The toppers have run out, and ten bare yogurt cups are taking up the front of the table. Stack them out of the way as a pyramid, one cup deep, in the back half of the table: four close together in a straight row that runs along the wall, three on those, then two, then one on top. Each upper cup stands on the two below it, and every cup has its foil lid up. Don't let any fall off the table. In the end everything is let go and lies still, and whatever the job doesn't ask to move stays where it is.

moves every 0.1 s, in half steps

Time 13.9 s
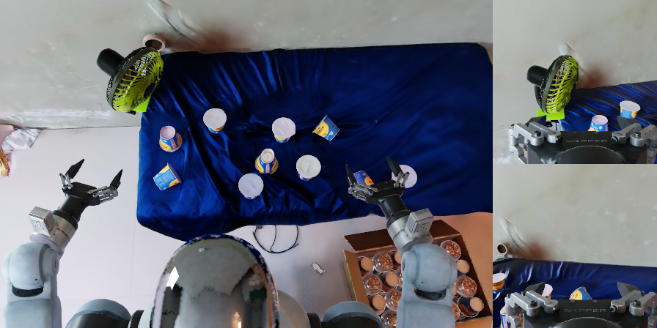C566 R574732357476526593597503524104e584742201 L411737358529530591595497470104e398741204

R478504511500498500483
R458508521498498499482
R439512526498494499487e547486524
R432512531499492498500e560476526
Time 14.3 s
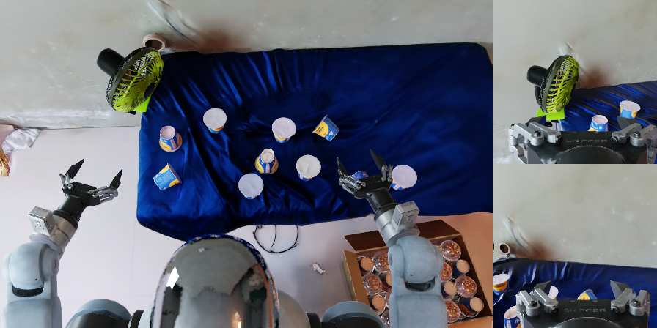C566 R566733361475527593597502525087e589741205 L411737358529530591595497470104e398741204

R440520522496494499500
R440518524498492499500
R435520528498492499500e553486547
R436524529496492499500e562478555
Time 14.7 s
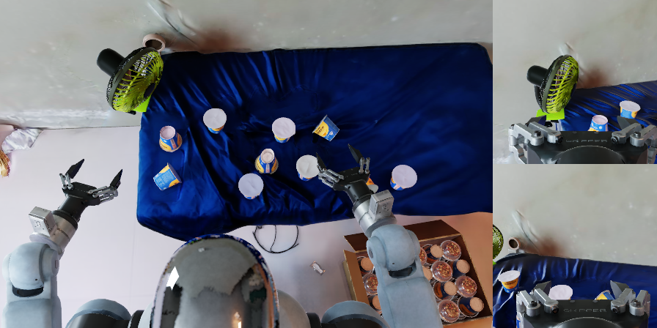C566 R553737367471530591595502530087e598739213 L411737358529530591595497470104e398741204

R456518515497492497500
R460516518498494499500
R449522525495492497500e543486560
R438524529495490497500e553480574
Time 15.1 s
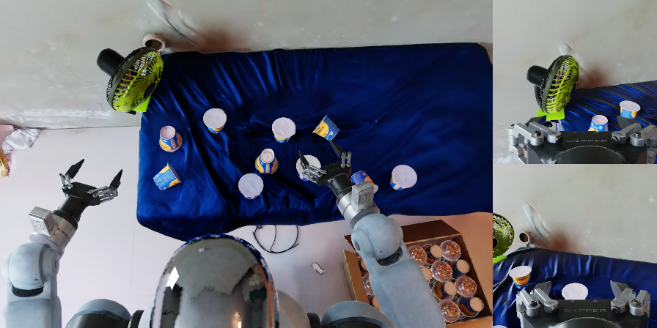C566 R543741371467533588594501535087e605737224 L411737358529530591595497470104e398741204

R461518518497494497500
R459518516498492499500
R447524524497490497500e526492565
R440528530495490497500e528490579
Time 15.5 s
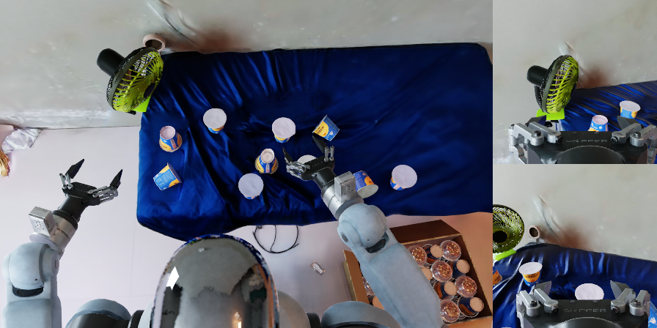C566 R533746376462535586592501540087e610736235 L411737358529530591595497470104e398741204

R464518519497494497500
R464518519497494497500
R449524524495490497500e505502565
R438528529495490497500e506498576
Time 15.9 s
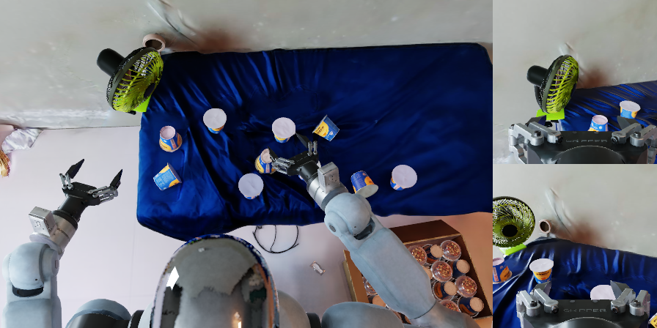C566 R523750380458538582589500546087e611737247 L411737358529530591595497470104e398741204

R466518520499494496500
R461520518498492499500
R451526525495492497500
R440530530495490497500e489502570
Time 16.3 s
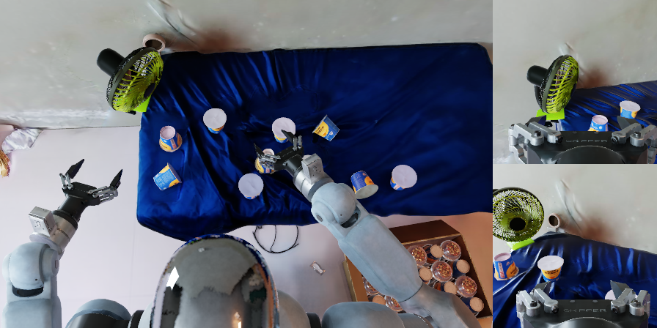C566 R513755384454541579586500551087e608740258 L411737358529530591595497470104e398741204

R464518519498494499500e510480553
R468522520499494496500
R451528525498492499500
R441534528496492499500
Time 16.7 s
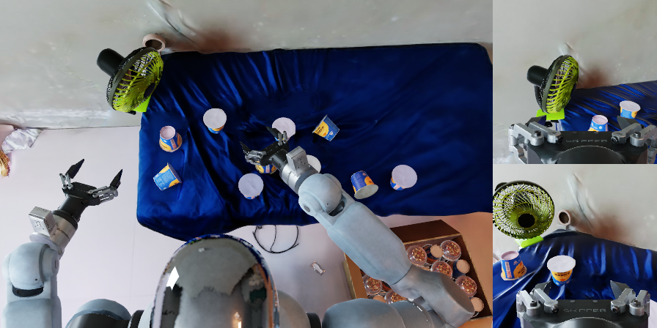C566 R504759389450543575583500555087e606740268 L411737358529530591595497470104e398741204

R466522520497494497500e497488547
R466524520498494499500e500480550
R458530529499494496500
R449538525497494497500
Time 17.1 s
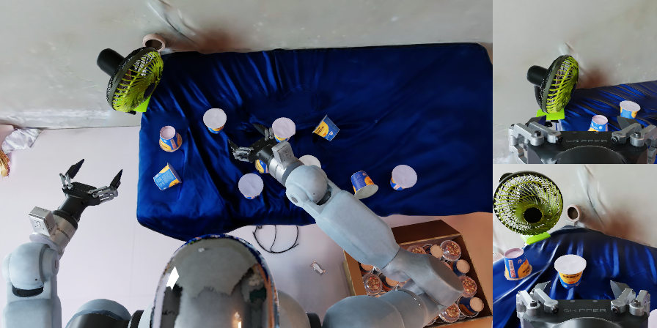C566 R495765393447544572581500559087e603739278 L411737358529530591595497470104e398741204

R466526520
R478524519498498499500e494486537
R478526519e499480538
R483524520499498498500
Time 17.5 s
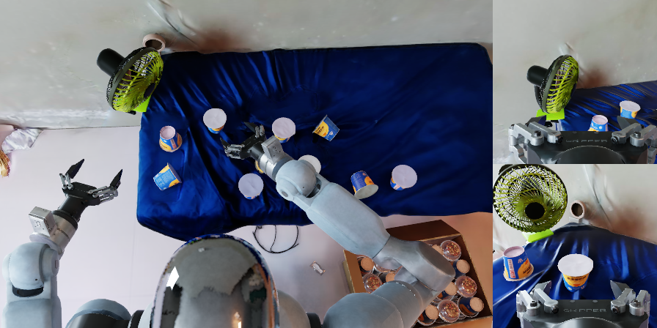C566 R489769397446545571580500560087e600739284 L411737358529530591595497470104e398741204

R483522513
R489516512499498498500
R490512509e500486521
R492510509e504482522
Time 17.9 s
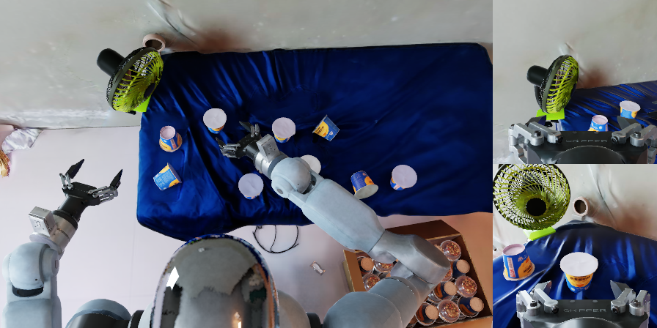C566 R487772399445546570579500561087e598738288 L411737358529530591595497470104e398741204

R494512508
R492512507500498500500
R490510507
R495506506
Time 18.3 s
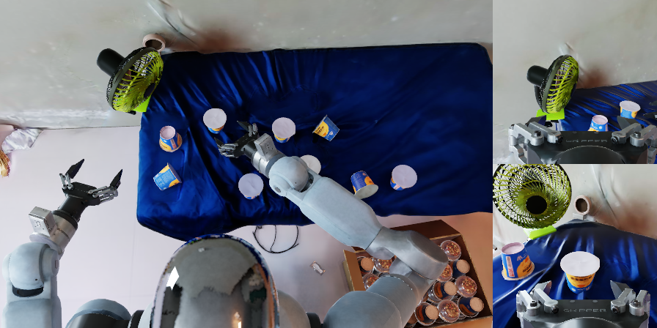C566 R485774400445546570578500562087e598737290 L411737358529530591595497470104e398741204

R499504502e506486513
Re505486511
hold
hold
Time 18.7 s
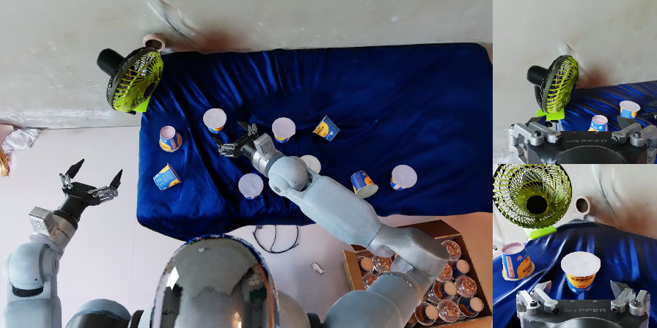C566 R485774400445546570578500562087e597736292 L411737358529530591595497470104e398741204

hold
R487516520
R475526535
R473526535
R488516522
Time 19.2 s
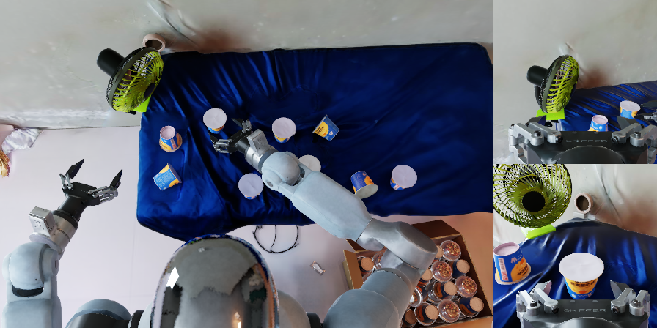C566 R481778406445546569578500562087e593738296 L411737358529530591595497470104e398741204

R491512517
R487512519e486494523
R484512517e486492523
R490510515
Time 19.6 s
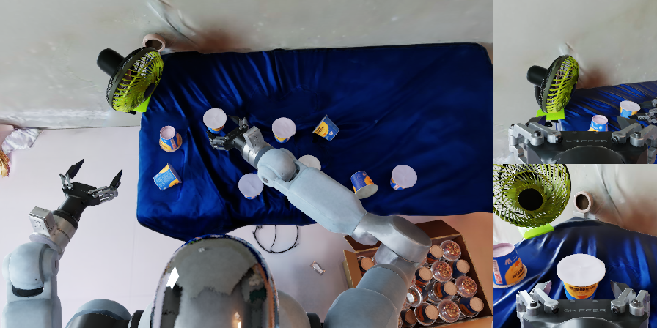C566 R478781409445546570578500562087e590737299 L411737358529530591595497470104e398741204

R491510513
R491508511
R493506511
R491506511
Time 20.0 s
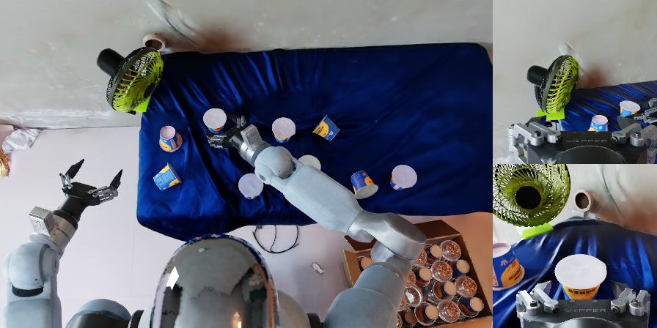C566 R477782411445546570578500562087e588737300 L411737358529530591595497470104e398741204

R492506509
R495504506
hold
hold
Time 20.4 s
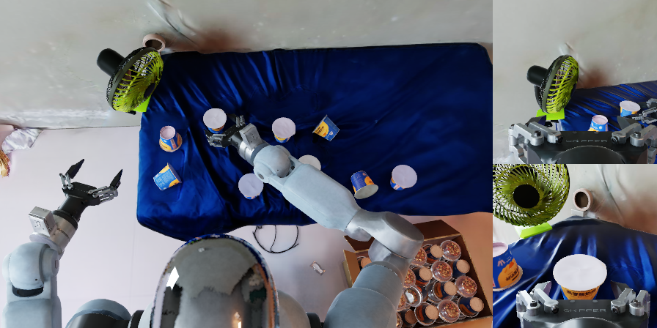C566 R476783412445546570578500562087e587738301 L411737358529530591595497470104e398741204

hold
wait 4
R499500498498500499460
R500500500498500499460
R498496501500500500460
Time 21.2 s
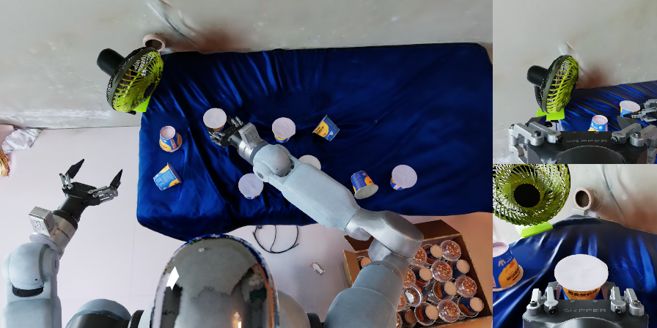C566 R476783412445547569578500562058e586737302 L411737358529530591595497470104e398741204

R500498500500500500470
R500498500501500502470
R500498500501500502470
R500478500
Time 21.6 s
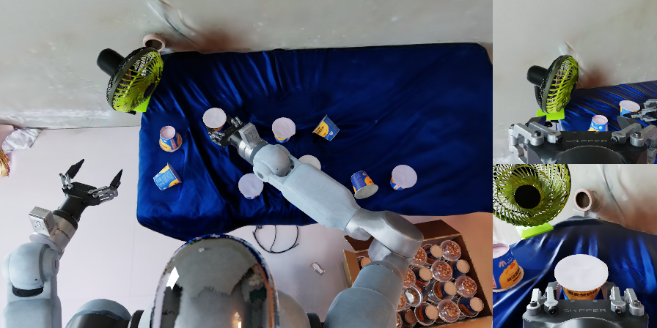C566 R476783412445547569578500562058e587737302 L411737358529530591595497470104e398741204

R502460499
R500428508502504501490
R502414514502508501490
R510432535502510501490
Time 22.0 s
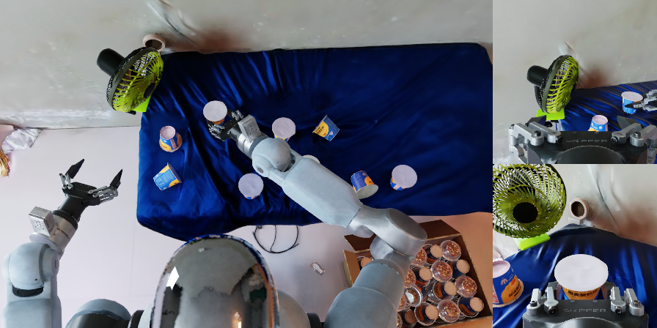C566 R477772414448547571581500559058e587735303 L411737358529530591595497470104e398741204

R521458556502514501490e490480528
R527478557500514500490e491480528
R528490559500514500490
R526500559501516502490
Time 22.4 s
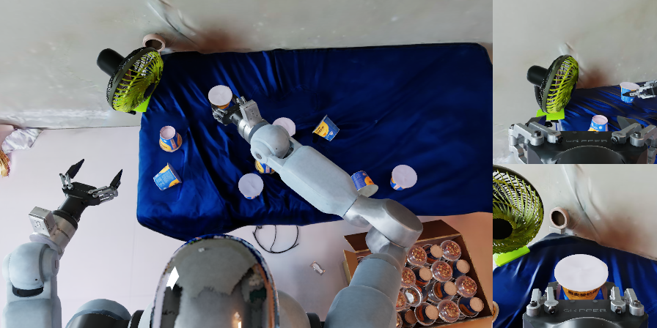C566 R481769425455547576586500551058e584733308 L411737358529530591595497470104e398741204

R527502557502516501490
R516498533500510500490
R505504526500506500490e491486517
R500510527502506501490e489486520
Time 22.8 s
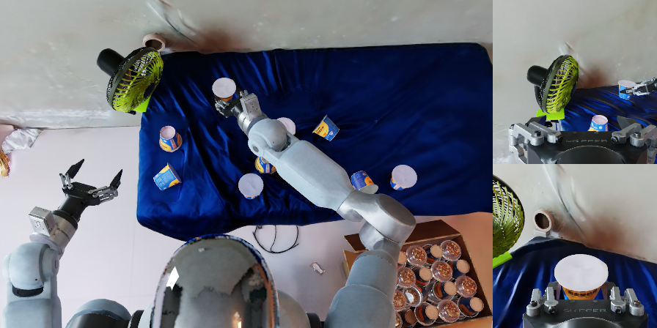C566 R484770432460547579589500545058e581732310 L411737358529530591595497470104e398741204

R501516525
R499516517500504500490
R501508516
R500504515500504500490
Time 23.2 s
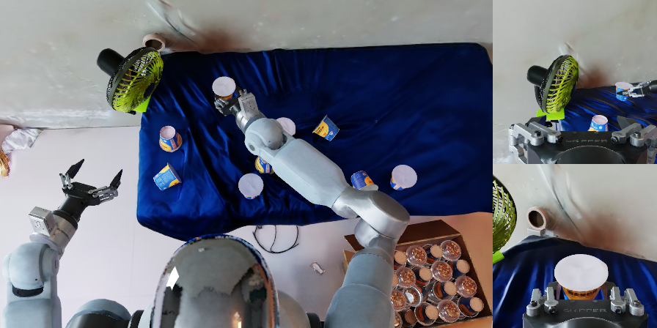C566 R483774435462547580590500543058e578732312 L411737358529530591595497470104e398741204

R500504515
R498504513
R500506515501504502490
R501504510
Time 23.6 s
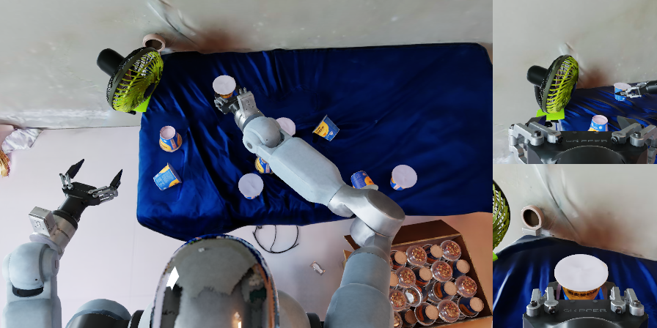C566 R483775438464547581591500541058e576732313 L411737358529530591595497470104e398741204

R499500504e502492506
R503498503e506490505
R503494503
R503494503
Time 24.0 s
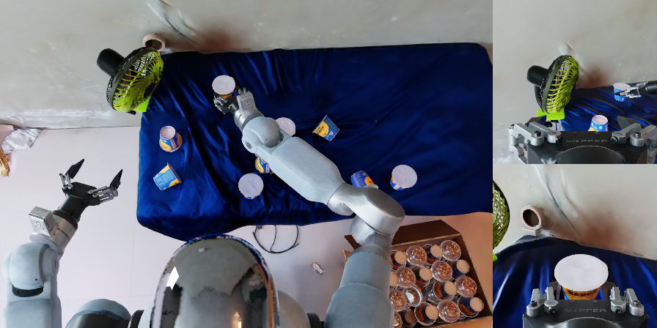C566 R483776438464547581591500541058e576731314 L411737358529530591595497470104e398741204

R502496501
R502496501
R501496502
R500496500
R500496500
R500496500
R500496500
R500496500
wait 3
R501510502
R501518502
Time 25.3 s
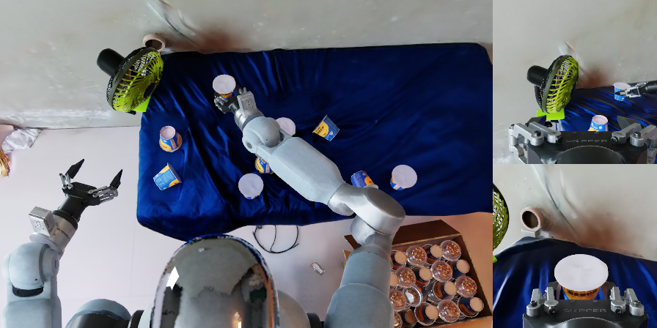C566 R483776439464546581591501540058e576731314 L411737358529530591595497470104e398741204

R502526499
R499526496
R499522498
R498520499
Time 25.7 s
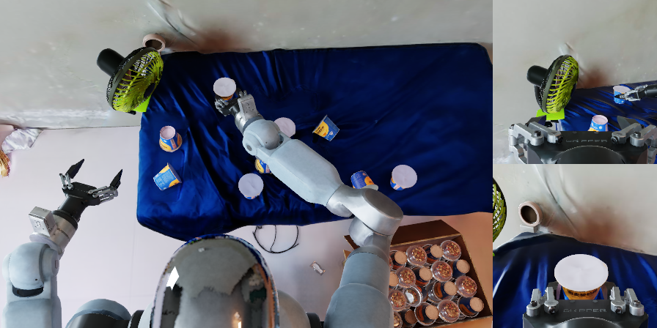C566 R484779439464546581592501540058e575732314 L411737358529530591595497470104e398741204

R499520498
R499520498
R499514498
R498506499
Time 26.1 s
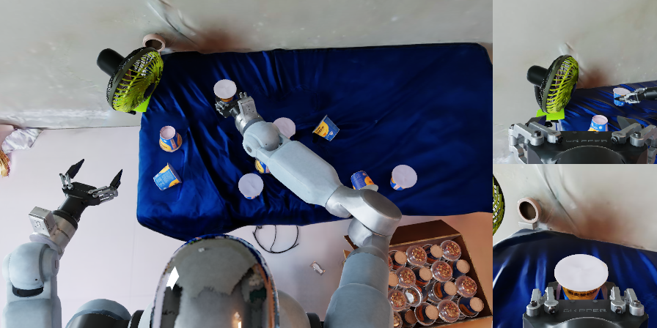C566 R484782438464546581592501540058e574733313 L411737358529530591595497470104e398741204

R498504499
R498504499
hold
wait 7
R500500500502500499525
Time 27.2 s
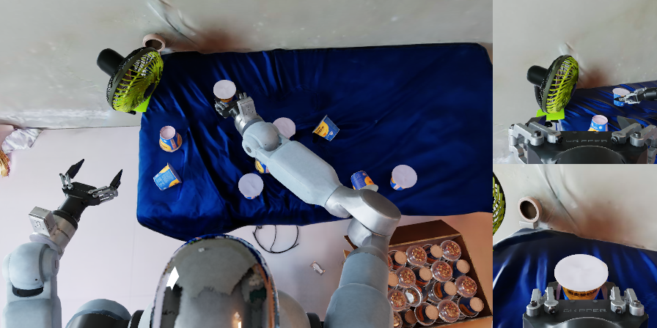C566 R483782438464546581591500540059e574733313 L411737358529530591595497470104e398741204

R500500500502500499525
R500502500500500500521
R501502498498500501507
hold
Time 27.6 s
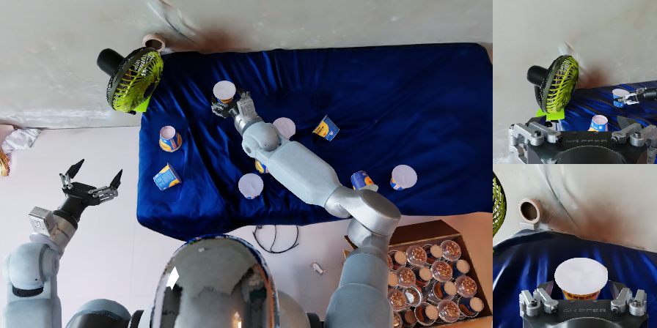C566 R483782438464546581591500541082e575733313 L411737358529530591595497470104e398741204

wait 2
R502502501
R509490483
R518480463
R523462445499498498500
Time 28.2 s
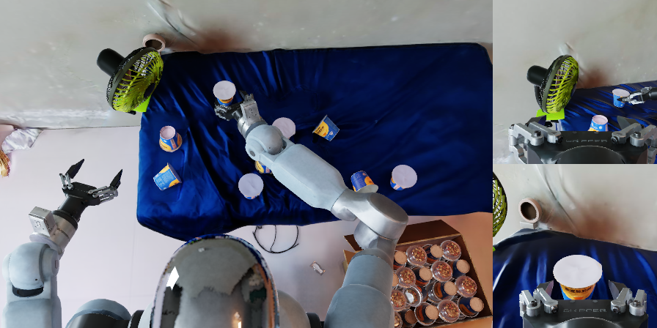C566 R487779434465547581592500540082e580733311 L411737358529530591595497470104e398741204

R522450433
R529448442498496499500
R535462448493492498500
R541466456493494496500
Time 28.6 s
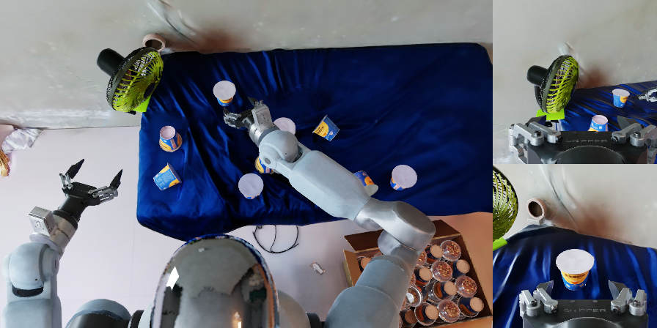C566 R494772422463551578590500543082e592729305 L411737358529530591595497470104e398741204

R547470461492494494500
R547472461492492494500
R554474465494492493500e561444482
R552476464492490494500e560436484
